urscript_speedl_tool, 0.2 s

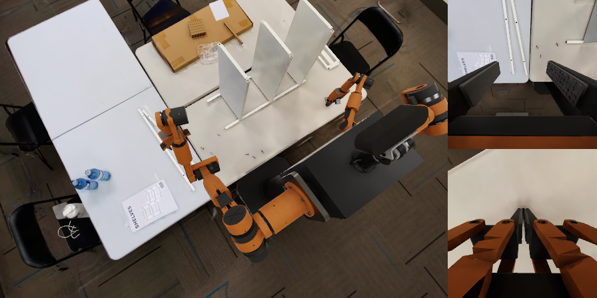R 705 1384 668, 0 100 0, -98 0 -20, 3. L -217 1000 282, -1 100 3, 84 0 54, 73. Camera 1400, 0 97 25, 100 0 0

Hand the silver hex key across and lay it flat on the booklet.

speedl(in_tool([-0.001, 0.001, -0.028, 0.00, 0.00, -0.01]), a=5) # right
rq_move(255) # right
speedl(in_tool([0.003, 0.017, 0.020, -0.01, 0.01, 0.08]), a=5) # left
rq_move(0) # left
